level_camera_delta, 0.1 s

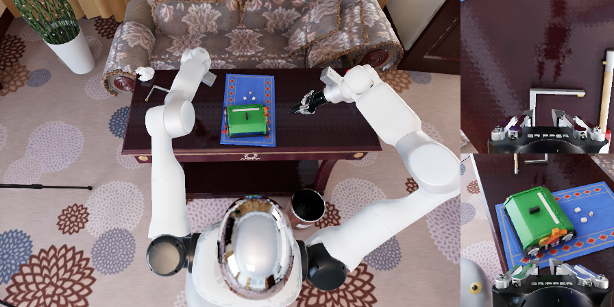R 253 872 644, -54 82 21, 35 -1 94, 18. L -208 995 826, -31 92 22, -35 11 -93, 29. Camera 1054, 0 89 46, 100 -1 0

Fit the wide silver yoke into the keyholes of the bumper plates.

R500500500500500500501 L495498509502501504501
